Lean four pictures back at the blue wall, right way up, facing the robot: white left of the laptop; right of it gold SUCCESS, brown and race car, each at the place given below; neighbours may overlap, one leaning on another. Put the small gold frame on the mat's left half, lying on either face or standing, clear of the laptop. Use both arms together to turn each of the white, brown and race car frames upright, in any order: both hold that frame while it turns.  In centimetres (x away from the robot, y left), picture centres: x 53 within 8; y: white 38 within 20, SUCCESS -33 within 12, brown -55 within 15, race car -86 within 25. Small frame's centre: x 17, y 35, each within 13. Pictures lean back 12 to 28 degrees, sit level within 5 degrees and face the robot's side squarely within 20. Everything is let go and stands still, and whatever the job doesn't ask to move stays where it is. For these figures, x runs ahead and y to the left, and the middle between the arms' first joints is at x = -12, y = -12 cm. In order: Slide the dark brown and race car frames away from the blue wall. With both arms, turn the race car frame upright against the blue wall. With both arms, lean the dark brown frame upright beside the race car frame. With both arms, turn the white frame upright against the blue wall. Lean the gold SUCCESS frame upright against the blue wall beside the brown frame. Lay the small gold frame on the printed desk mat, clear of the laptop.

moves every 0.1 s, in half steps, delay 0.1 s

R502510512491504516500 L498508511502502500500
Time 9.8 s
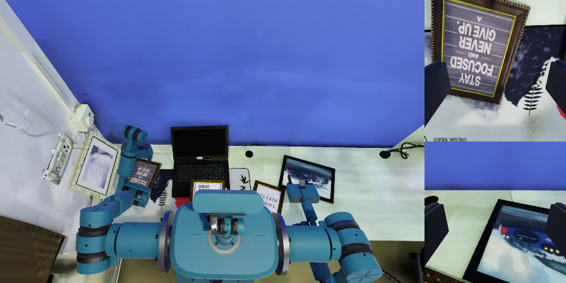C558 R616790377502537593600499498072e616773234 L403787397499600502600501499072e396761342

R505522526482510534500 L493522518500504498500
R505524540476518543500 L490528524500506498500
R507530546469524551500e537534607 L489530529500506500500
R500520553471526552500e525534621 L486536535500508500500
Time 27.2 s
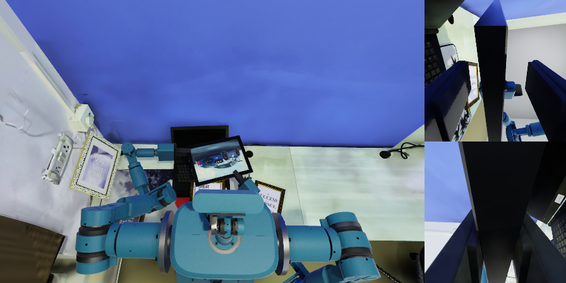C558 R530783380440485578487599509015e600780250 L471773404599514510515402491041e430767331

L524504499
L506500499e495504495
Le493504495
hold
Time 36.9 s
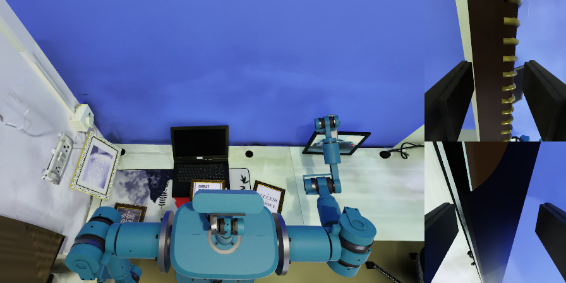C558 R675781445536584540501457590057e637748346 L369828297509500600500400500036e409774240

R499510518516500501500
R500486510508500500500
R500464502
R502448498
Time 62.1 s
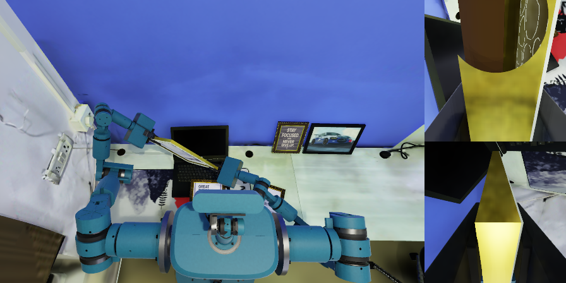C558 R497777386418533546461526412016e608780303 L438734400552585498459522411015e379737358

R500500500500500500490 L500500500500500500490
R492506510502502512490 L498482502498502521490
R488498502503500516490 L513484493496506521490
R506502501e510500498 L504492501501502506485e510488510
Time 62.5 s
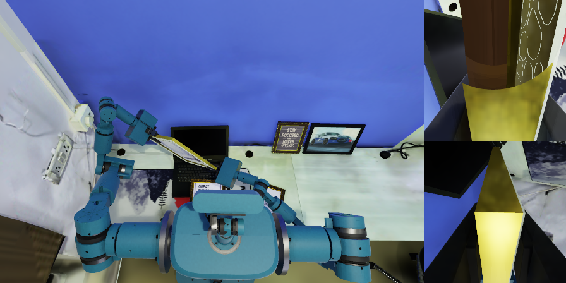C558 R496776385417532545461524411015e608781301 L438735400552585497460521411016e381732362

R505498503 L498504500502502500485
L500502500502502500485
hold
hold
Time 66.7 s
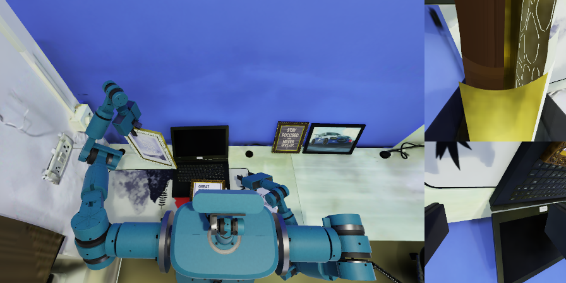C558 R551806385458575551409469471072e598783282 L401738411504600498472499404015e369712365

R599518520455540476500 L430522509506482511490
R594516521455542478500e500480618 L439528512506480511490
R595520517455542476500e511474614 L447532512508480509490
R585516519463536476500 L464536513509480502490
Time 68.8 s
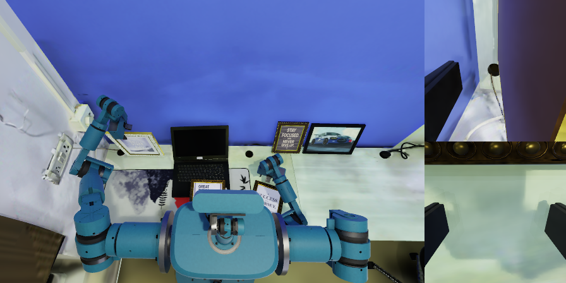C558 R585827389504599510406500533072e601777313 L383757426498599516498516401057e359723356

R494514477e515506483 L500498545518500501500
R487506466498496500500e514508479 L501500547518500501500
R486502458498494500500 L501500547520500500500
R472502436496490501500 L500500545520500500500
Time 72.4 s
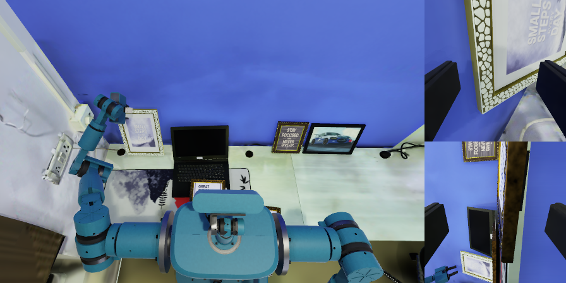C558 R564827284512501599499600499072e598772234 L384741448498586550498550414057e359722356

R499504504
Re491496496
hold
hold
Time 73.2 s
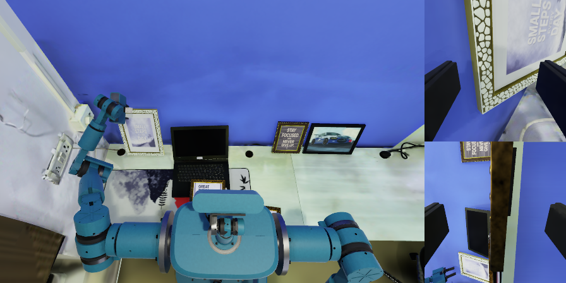C558 R564828285513500599500600500072e597773236 L384741448498586550498550414057e359722356

R505498550502502498464
R508500555502502500477
R507500548502500500492
R505500528
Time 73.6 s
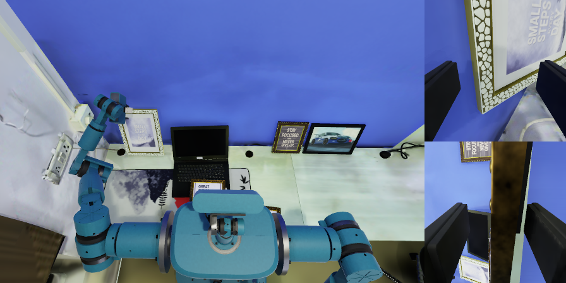C558 R564828295513499599500600501039e601775240 L384741448498586550498550414057e359722356

R503500506
hold
hold
R500500500500500500463 L500500500500500500514
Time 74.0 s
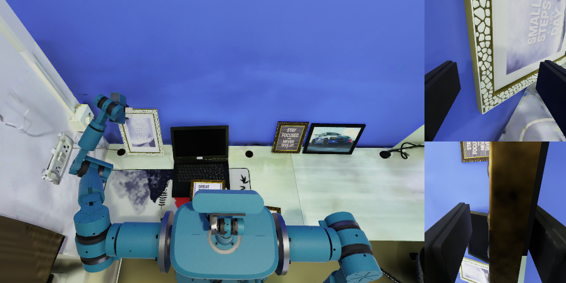C558 R565828296513499599500600501037e602776242 L384741448498586550498550414057e359722356

R500500500500500500463 L500500500500500500514
R500500500500500500476 L500500500500500500505
R500500500500500500487
R500500500500500500487
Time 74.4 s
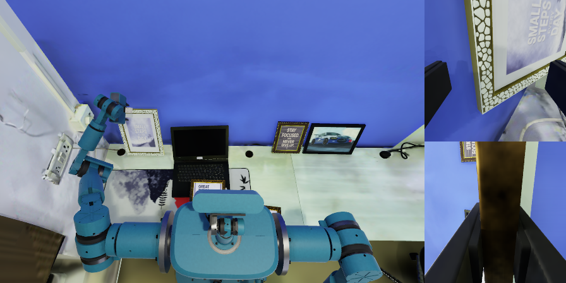C558 R565828296513499599500600501014e603776242 L384741448498586550498550414071e359721357

R500500500500500500487
R500488500 L510506490492496489500
R500474500 L521512482482490481500
R500460500 L532516474472484471500
R502448500 L542520466466480462500
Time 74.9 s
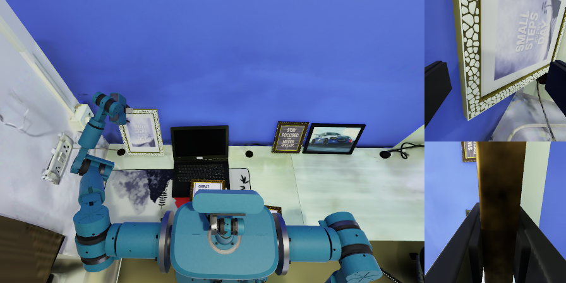C558 R565823296513499599501600501014e608776242 L387744443507592538511538408071e362720358

R500442508498498500490 L547522460462478458500
R495440517498496500490 L549522460459478457500
R481440548500488500490 L552522462459476457500
R465442576502482500490 L552520462459476457500
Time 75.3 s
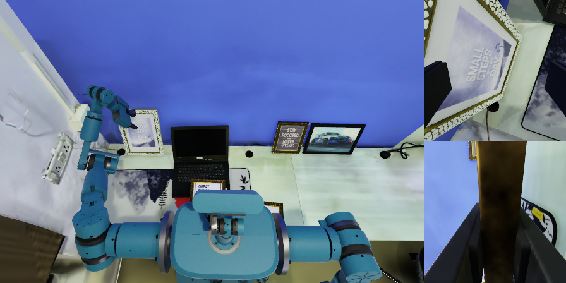C558 R562810301508501600501600499014e618777247 L398750435533593513535501406071e368720362

R456438588502480500490 L551520460459478455500
R450438591500478498490 L549524460457478457500
R442440592502476498490 L548522464460478459500
R436440593502476500490 L546520465460478461500
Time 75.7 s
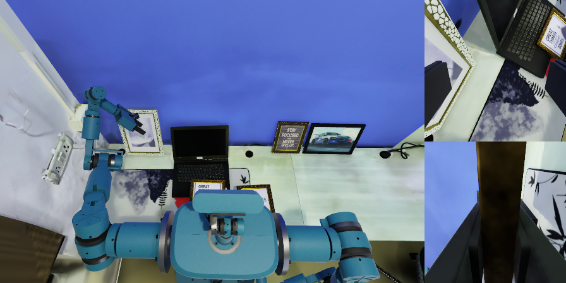C558 R551796321492500600503600500014e627779260 L409754426562578494544459420071e372723362

R434442594502478498490e515504560 L546518465460480461500
R432442594502478498490e510504561 L547518469462482462500
R431442597500476500490 L545518469462482462500
R430444595500476498490 L543518469463482464500
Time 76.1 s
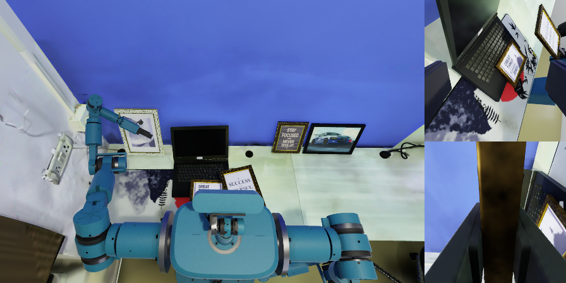C558 R535785340473501596504600500014e629780276 L419758419583553485537426444071e375731359

R429442597502476498490 L545518469463482464500
R427442597502476500490 L545518471465484464500
R428444595502478500490 L546518473465484466500
R426444593502478500490e479490581 L548518473465484466500
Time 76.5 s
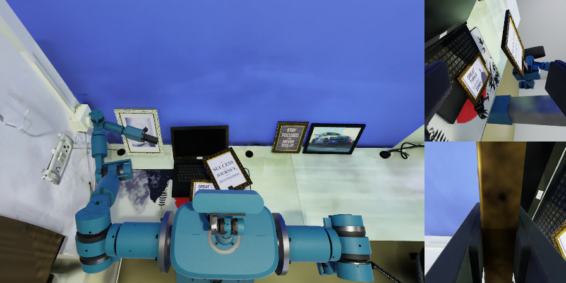C558 R519774361456502590506600501014e627778295 L429762413596524486520406472071e381744353

R423446590502476500490e479484581 L550516472467486466500
R427448587500476502490 L550516472467486468500
R453462562500484502490 L563512478477490478500
R474476535502492500490 L574508484488494488500e578546469
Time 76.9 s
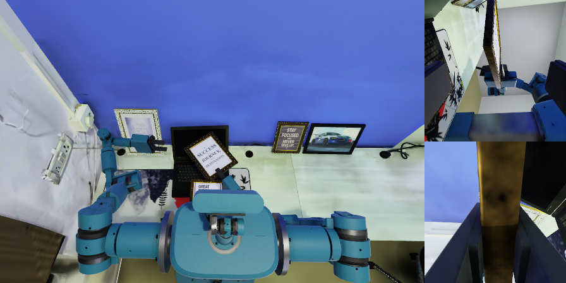C558 R505764378442501582505600502014e624775310 L441765407600499494499400495071e391757344

R487490515 L569502489495498495500e568530481
R499496504 L560496495
L532498496
L510500498
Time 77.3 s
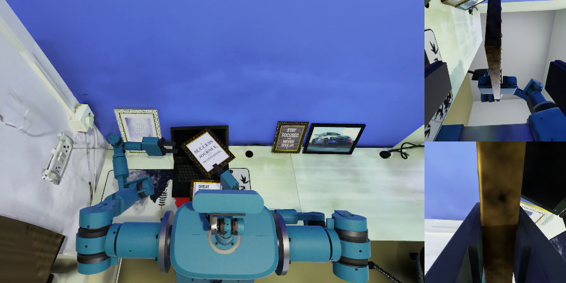C558 R503763380441501581505600502014e623774315 L453764406600496494496400497071e401762341

hold
hold
hold
L526500495498500498468
L553498492498500498468
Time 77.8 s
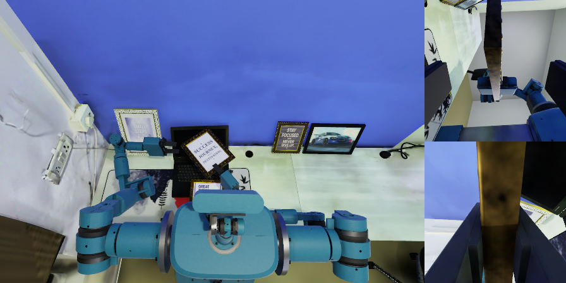C558 R503763380441501581505600502014e623774315 L455764406600496495496400497059e404763340

L562498492500502498480
L560498495500502498494
L552498496
L546498495
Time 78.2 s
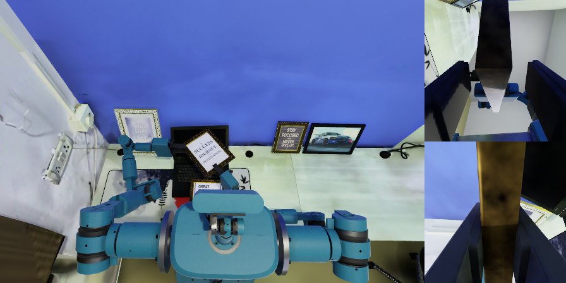C558 R503763380441501581505600502014e623774315 L468764405600495494495400498040e412765338

L524498498
L506500499
hold
hold
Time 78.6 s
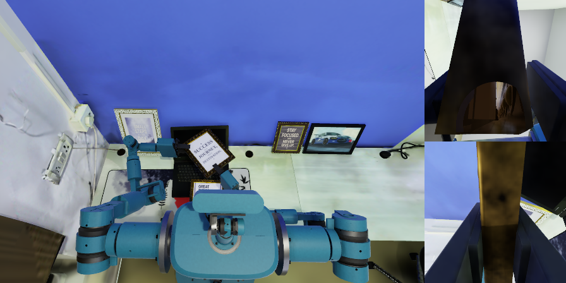C558 R503763380441501581505600502014e623774315 L471763404600495494495400498040e415765337

hold
L500500500500500500460
L500500500500500500460
L500500500500500500473
L500500500500500500486
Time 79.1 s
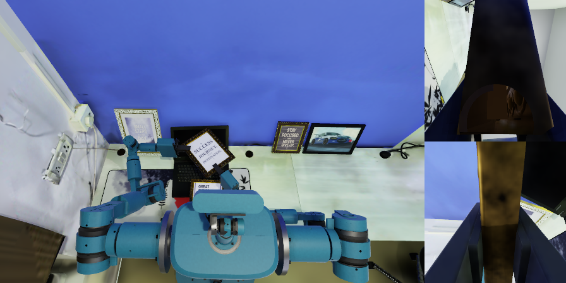C558 R503763380441501580505600502014e623774315 L471763404600495494495400497015e415765337

L500500500500500500486
L500500500500500500486
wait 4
R500500498500500500540
R500500500500500500540
R498500500498500502531
R500500500498500500515
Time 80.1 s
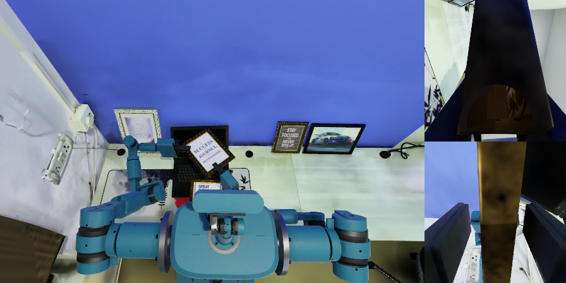C558 R503763380441501580505600503053e623774315 L471763404600495494495400498015e415765337

hold
hold
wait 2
R506492501502494498500 L479494520496492499490
R513484502503488495500 L461488540489486496490
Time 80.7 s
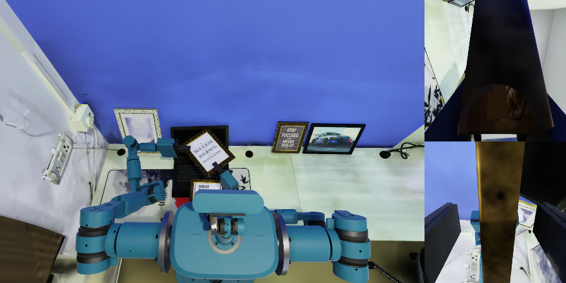C558 R503762379439501579506600503054e625772317 L470763406600495496495400499015e413765338

R514470522489484496500 L444488539510486500490
R511456537473480499500 L433490533532486506490
R504454542466488504500 L453498519547496513490
R496466543460498505500 L478504504561506521490
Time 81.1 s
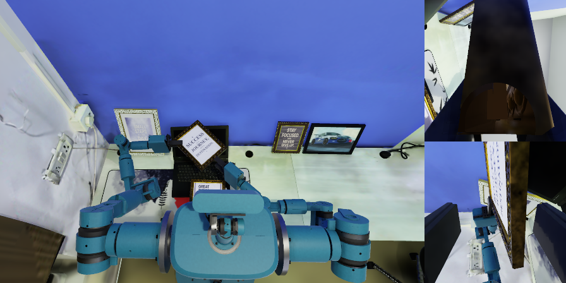C558 R506756386431515570507599486054e630765327 L457762413600499504500403478015e407764340

R490466534461504507500e465476549 L491502494565512520490
R489470527461506509500e458486534 L497504486563514519490
R487470517461508511500 L499506482561514521490
R486472513461508507500 L498506478561514521490
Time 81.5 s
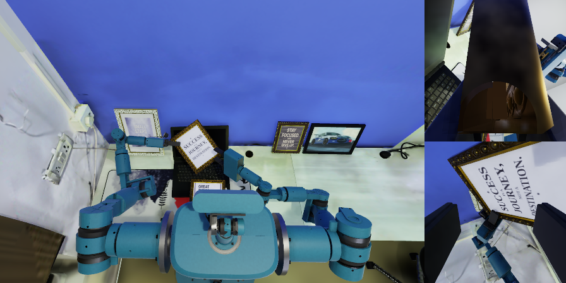C558 R504751392433532567500590456054e623758339 L457763410599515497509426433015e403762342

R490470502460508505500 L502508477561516521490
R492470491458510506500e436482528 L504508477561516521490
R491472485456512504500e425486522 L505508475561518521490
R492470479456510504500 L507508474561518521490
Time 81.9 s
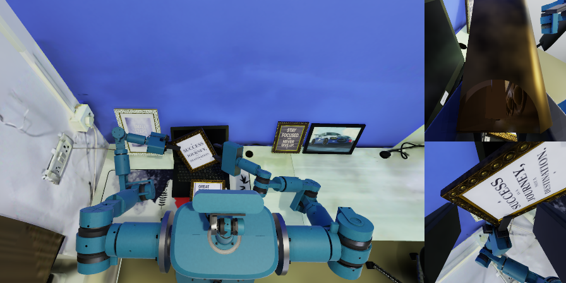C558 R503745391437551558491570430054e611752348 L458764405594533496507467406015e402764340

R492470477452506503500 L509508474561518519490
R492472479447502500500e435458533 L511508473561520519490
R484476483447500500500e434460527 L514506475557518520490
R477490486447498500500 L512506475552516517490
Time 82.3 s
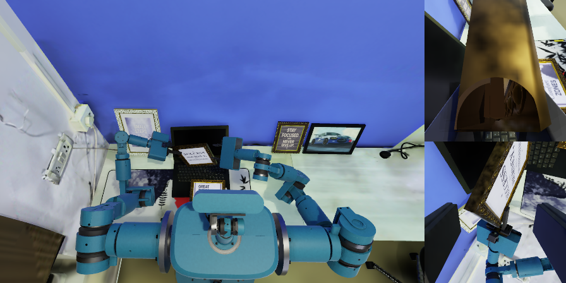C558 R501741387438570536488538408054e598745354 L460766400588548501494513401015e402767336

R456530504471496499500 L505504485528510509490
R440564526 L501502496
R445570521
R454556517
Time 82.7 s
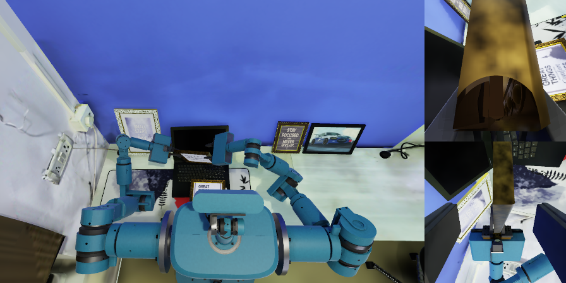C558 R491750391438573527489526404054e591744354 L460766398586551504489526404015e401769333

R465544511
R471536510
R484518503e501496504
R496506499e507494507 Le510502500
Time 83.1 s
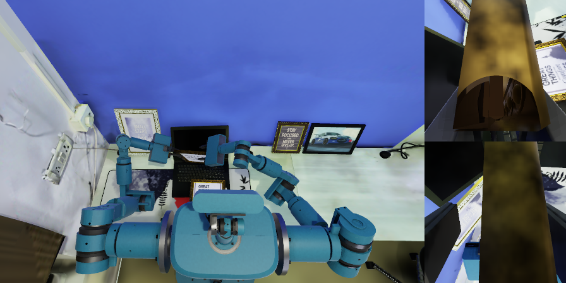C558 R484757393438574526489526404054e588746352 L460766398586551504489526404015e401768333

Le510502500
hold
hold
R500498498500500500460
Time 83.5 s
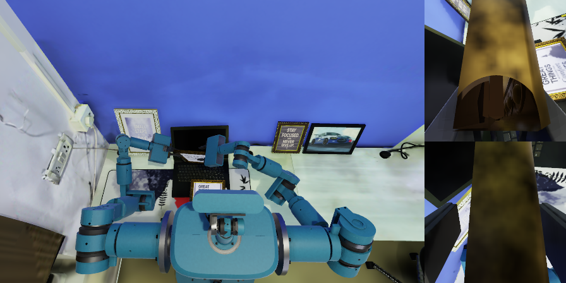C558 R484757393438574527489526404054e589745352 L460766398586552504489526404015e402768334

R500500500500500500460
R500500500500500500460
R500500500500500500475
R500500500500500500486
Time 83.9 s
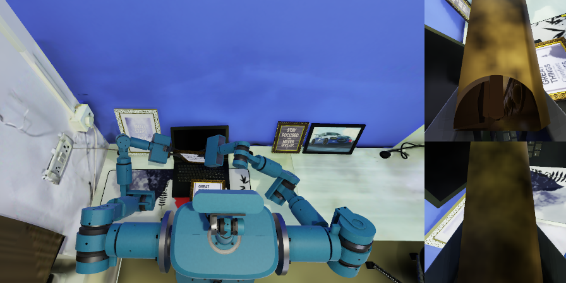C558 R484757393438574526489525404015e589745352 L460766398586552504489525404015e402768334

R500500500500500500486
R500500500500500500486
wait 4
L500500500500500500540
L500500500500500500540
L500500500500498500540
L500500500500500500532
